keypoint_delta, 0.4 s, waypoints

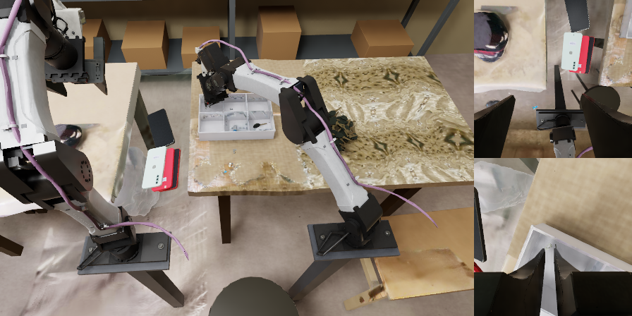R -92 746 724, -40 77 49, 87 16 46, 11. L -340 473 498, -5 88 47, 100 1 8, 87. Camera 777, 1 83 55, 100 -1 0

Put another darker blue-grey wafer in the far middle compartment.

R505431491491490504482490502 L500500500504500500495499500
